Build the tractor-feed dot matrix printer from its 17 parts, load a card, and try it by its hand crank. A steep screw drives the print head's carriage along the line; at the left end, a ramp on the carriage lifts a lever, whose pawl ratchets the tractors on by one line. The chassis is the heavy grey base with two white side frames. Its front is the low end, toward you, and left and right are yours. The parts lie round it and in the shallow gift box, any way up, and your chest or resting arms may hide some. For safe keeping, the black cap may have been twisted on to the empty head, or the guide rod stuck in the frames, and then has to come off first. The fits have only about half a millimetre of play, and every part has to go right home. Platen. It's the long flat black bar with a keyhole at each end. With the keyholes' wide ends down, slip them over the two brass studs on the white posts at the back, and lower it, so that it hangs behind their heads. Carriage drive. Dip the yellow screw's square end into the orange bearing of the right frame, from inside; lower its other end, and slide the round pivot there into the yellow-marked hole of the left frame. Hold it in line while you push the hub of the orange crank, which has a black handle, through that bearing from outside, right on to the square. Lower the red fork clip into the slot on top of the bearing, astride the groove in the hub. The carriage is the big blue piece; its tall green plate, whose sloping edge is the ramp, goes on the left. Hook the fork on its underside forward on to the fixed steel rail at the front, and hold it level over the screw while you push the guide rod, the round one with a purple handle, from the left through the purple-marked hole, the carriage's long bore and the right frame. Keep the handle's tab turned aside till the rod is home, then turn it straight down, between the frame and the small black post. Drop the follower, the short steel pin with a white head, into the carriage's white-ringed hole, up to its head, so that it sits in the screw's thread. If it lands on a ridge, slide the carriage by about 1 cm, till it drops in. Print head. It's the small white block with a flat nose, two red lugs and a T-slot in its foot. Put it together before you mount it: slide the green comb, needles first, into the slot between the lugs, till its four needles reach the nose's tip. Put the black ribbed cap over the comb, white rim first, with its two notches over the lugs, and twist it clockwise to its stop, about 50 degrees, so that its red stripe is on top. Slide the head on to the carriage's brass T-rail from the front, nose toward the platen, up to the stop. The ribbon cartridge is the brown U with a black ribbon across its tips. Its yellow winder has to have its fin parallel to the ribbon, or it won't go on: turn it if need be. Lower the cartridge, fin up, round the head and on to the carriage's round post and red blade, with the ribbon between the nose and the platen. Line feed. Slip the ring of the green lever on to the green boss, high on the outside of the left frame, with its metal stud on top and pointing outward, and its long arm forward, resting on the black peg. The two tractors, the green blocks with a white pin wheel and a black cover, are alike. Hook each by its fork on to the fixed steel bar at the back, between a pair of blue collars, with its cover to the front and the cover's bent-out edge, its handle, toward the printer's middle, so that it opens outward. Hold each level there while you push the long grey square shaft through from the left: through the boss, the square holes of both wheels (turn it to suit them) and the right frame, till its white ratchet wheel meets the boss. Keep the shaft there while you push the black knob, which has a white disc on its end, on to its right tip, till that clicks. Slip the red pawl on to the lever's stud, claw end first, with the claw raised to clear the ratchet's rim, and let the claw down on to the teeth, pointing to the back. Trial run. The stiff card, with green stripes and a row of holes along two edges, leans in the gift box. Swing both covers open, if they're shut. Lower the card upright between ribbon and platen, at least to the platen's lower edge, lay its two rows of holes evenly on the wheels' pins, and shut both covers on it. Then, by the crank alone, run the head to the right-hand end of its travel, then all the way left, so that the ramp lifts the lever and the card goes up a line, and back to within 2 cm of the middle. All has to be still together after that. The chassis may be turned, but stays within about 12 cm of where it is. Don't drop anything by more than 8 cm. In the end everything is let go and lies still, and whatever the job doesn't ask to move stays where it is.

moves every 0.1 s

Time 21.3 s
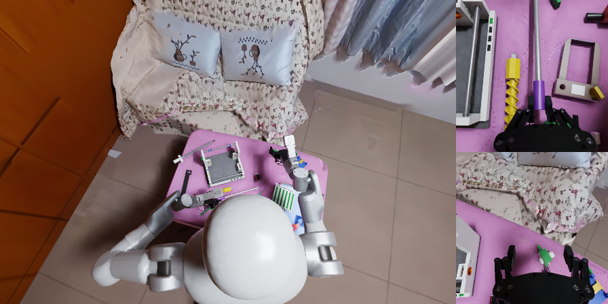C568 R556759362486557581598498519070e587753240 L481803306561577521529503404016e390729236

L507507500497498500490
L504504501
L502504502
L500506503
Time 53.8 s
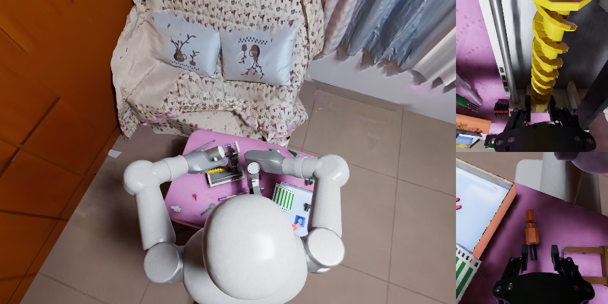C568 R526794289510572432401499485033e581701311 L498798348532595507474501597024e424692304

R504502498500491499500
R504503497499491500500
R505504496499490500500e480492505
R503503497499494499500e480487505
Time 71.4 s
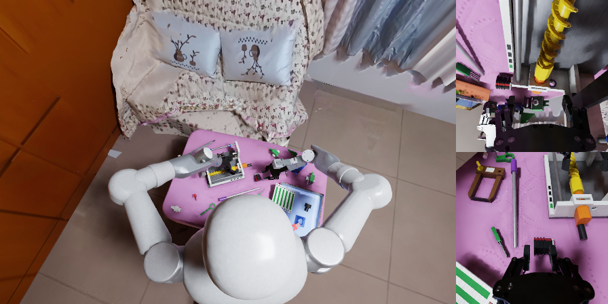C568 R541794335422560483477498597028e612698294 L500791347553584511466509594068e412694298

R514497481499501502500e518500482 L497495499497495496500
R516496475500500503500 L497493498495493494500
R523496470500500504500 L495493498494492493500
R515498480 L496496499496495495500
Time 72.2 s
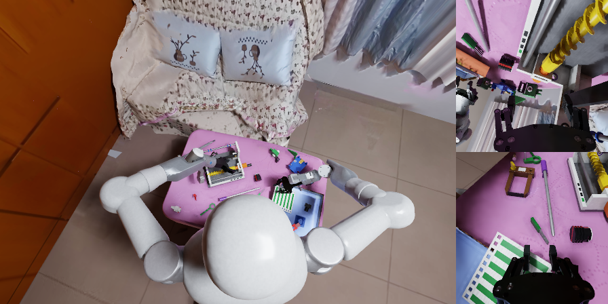C568 R555792316418555483477496597028e625696278 L497786346565576511453529583068e404697292

R515501481500499500500 L496496499496495495500
R519502476501498500500 L496494499495493493500
R525502471 L493494500495492493500
R515501482500499500500 L496497500497495496500
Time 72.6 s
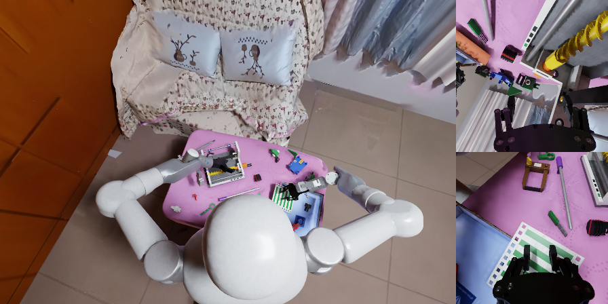C568 R562793307418555482475495597028e628694273 L496784346569571512449537577068e401698289

R516502482500498499500 L496497500496494495500
R520503476500497498500e508499481 L496495500495493493500
R525504471500498497500e510497476 L493495500494492493500
R515503482 L496497500496495496500
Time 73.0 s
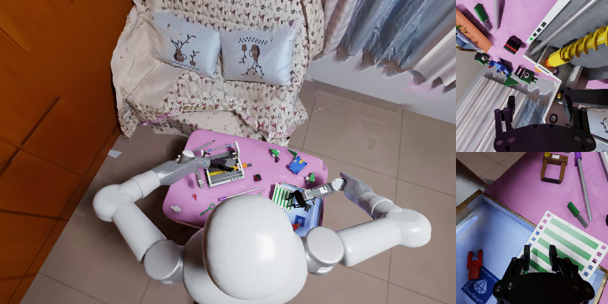C568 R571794298421558479472496596028e631693265 L494782346574566514445548569068e398699286

R515503483500498498500 L496497500497495496500
R520504477501496496500 L496495500495493494500
R525504472501497495500 L493496501494491493500
R515502483 L495498501497494495500
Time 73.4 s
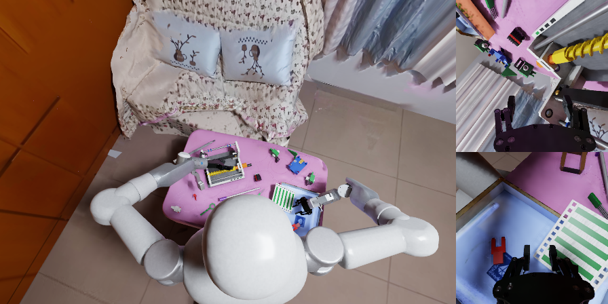C568 R578796289425562477467496594028e633691259 L493780346578560517443556560068e396701283

R515503483500498497500 L495498500497494495500
R520504477501495495500 L495496500495493494500
R524505473501495493500 L493497501494492493500
R514502484500498496500 L496498501496495496500
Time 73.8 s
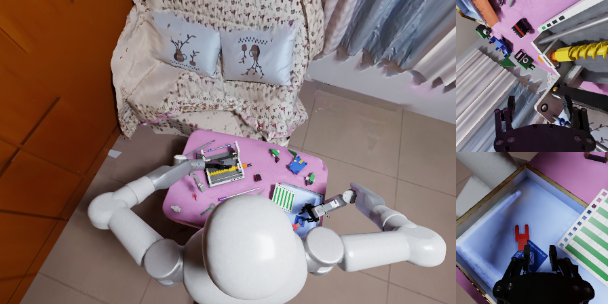C568 R586798280431567473462498592028e634689253 L491779346581555520443564552068e394702281

R513502486500499496500 L494498501495493494500
R518504481500496495500 L492495502493489490500
R512503487500498497500 L489497501491487489500
R502501496 L490496501491487489500
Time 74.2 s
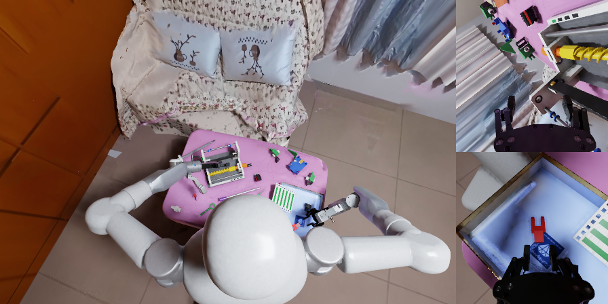C568 R591799275436571471459500591028e635687249 L489777347584546527447577535068e391704276

L490496502491487489500
L489497501491487489500
L489497501491488489500
L489496501491488489500
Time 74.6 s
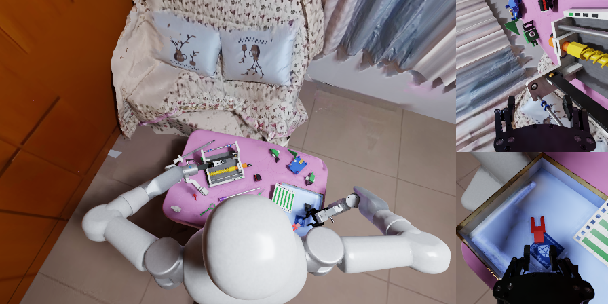C568 R591799275435571471459500591028e635687249 L485774348585537537456589514068e388706271

L489496502492487489500
L489497501491487489500
L490497500491487489500
L490496501491488489500
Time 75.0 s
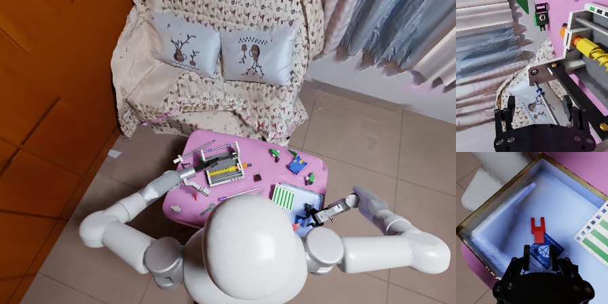C568 R591799275435571471459500591028e635687249 L481772349582529549470595495068e386707266

L489497500491488489500
L488497502491487490500
L489497501491487489500
L490496501491488489500
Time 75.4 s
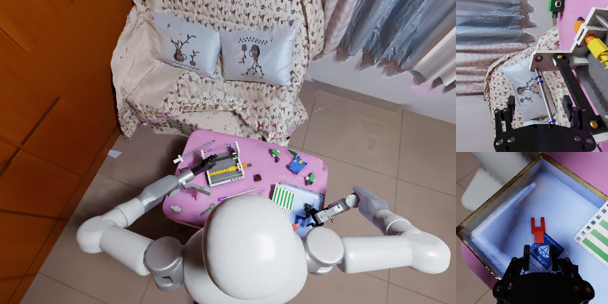C568 R591799275435571471459500591028e635687249 L476770350576523560488597478068e384708262

L489497500491488489500
L489496501492488489500
L489497501491488489500
L489496501491487490500
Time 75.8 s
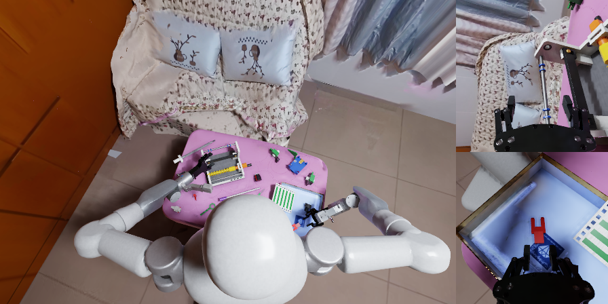C568 R591799275435571471459500591028e635687249 L473769351569520569507594466068e383708259

L489496501491487490500e497503487
L489496500491488489500e498503488
L488497500491488489500
L488496500491488489500
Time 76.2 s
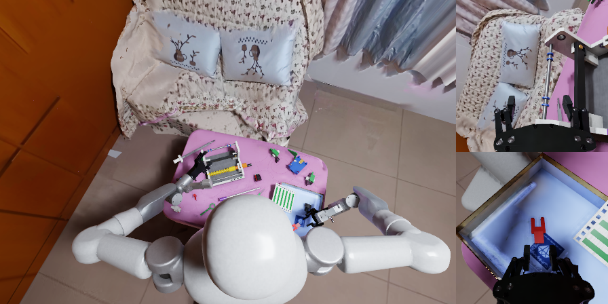C568 R591799275435571471459500591028e635687249 L467767352557521579531584456068e382709254

L489496501491488489500
L488496501492487489500
L488495501492487489500
L489496500491488489500
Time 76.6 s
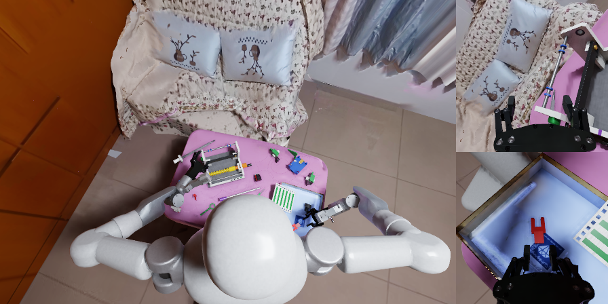C568 R591799275435571471459500591028e635687249 L463766353546523586550573453068e381708252

L488496501491488489500
L487496501491488490500
L487496502491488490500
L487496502492488489500
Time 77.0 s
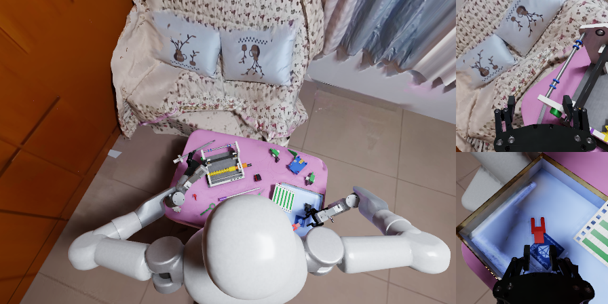C568 R591799275435571471459500591028e635687249 L457764353533530590571555455068e381707250

L487496502492488489500
L487497501491488490500
L487496502491488490500
L486496502492487489500
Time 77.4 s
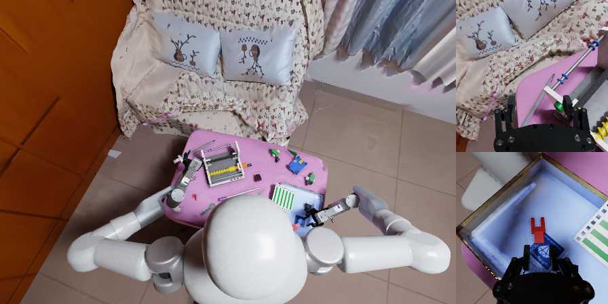C568 R591799275435571471459500591028e635687249 L452764354522538590586537464068e380707249

L486495502492487489500
L486496501491488490500
L486495502492488490500
L487494503493489490500
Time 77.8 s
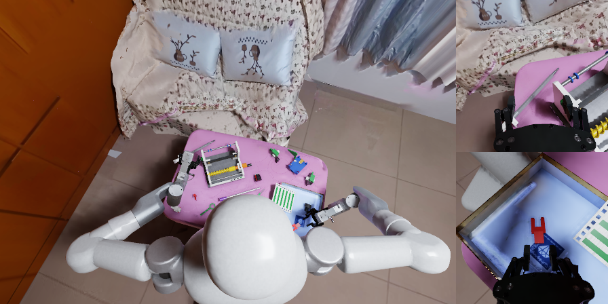C568 R591799275435571471459500591028e635687249 L446764354513548587595518476068e380706249

L492495502496493494500
L492495503497494496500
L492497501496494495500
L492495502496493495500
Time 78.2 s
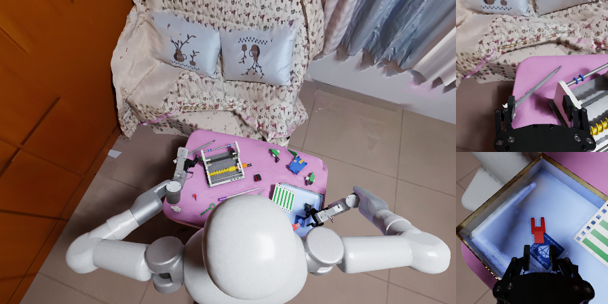C568 R591799275435571471459500591028e635687249 L443763354508553584598509485068e380705249

L493496502497494496500
L494495503497495495500
L493496502496494494500
L493496502498496497500e500503497
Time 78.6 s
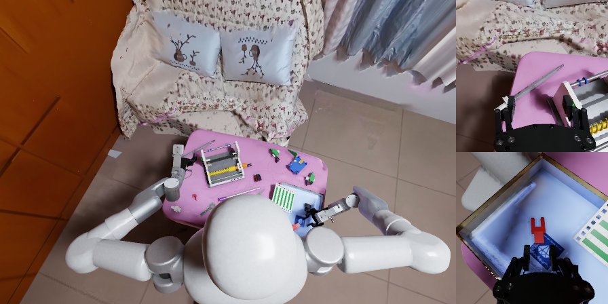C568 R591799275435571471459500591028e635687249 L441762354506558582600501492068e380705249

L496497502e501504497
L499502500
hold
hold
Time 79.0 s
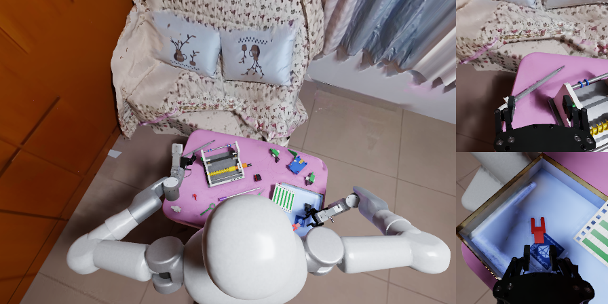C568 R591799275435571471459500591028e635688249 L440762355505558581600501493068e380706249

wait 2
R497505499501498499500
R494511498501497498500
R490516497500497499500
R490518496500497499500
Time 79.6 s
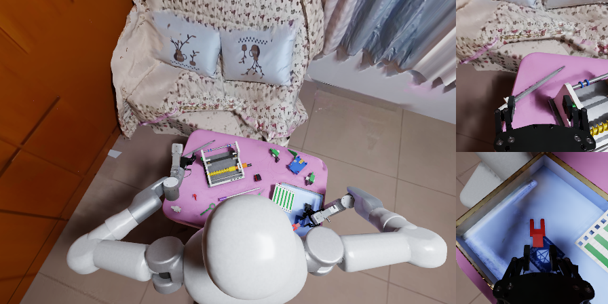C568 R588802274437572470456499590028e635689252 L440762355505558581600501493068e380706249

R493515496
R495512496
R497511497500499499500
R498510497
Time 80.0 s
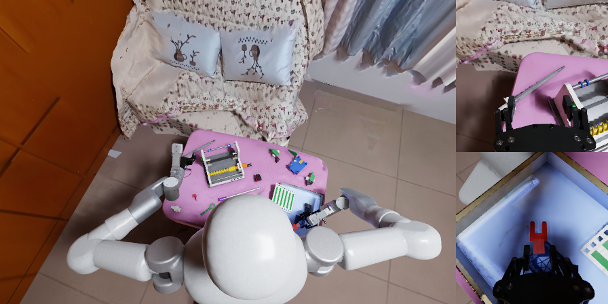C568 R585808273439572468454500589028e634691257 L440762355505558581600501493068e380706249

R498508498
R499506498
R499506499
R498507499
